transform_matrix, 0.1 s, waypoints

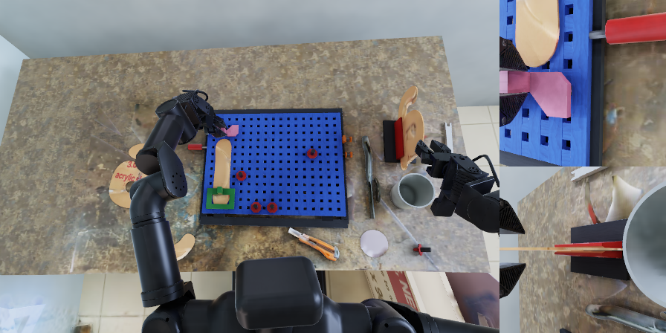R 474 -474 215, 71 -5 -70, 7 100 0, 30. L 608 196 61, -1 -34 -94, 100 -2 0, 22. Camera 145 -14 1127, 28 9 -95, 1 -100 -9
right matrix: -0.700 0.068 0.711 0.474 0.045 0.998 -0.051 -0.474 -0.713 -0.004 -0.701 0.215; gripper: 0.030
left matrix: 0.019 1.000 -0.010 0.608 0.938 -0.021 -0.345 0.196 -0.345 -0.002 -0.939 0.061; gripper: 0.022

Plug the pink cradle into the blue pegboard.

right matrix: -0.702 0.066 0.709 0.474 0.042 0.998 -0.051 -0.473 -0.711 -0.006 -0.703 0.215; gripper: 0.029
left matrix: 0.022 1.000 -0.013 0.608 0.934 -0.025 -0.355 0.196 -0.355 -0.004 -0.935 0.059; gripper: 0.000
